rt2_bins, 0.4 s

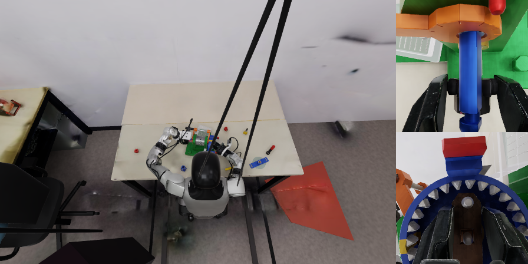R 321 -44 93, 65 76 -5, -10 2 -99, 24. L 331 109 102, 9 -56 -83, -96 17 -21, 39. Camera -179 24 1119, 49 2 -87, 1 -100 -1

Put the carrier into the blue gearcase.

0 128 128 128 128 128 128 255 127 120 128 129 128 129 255
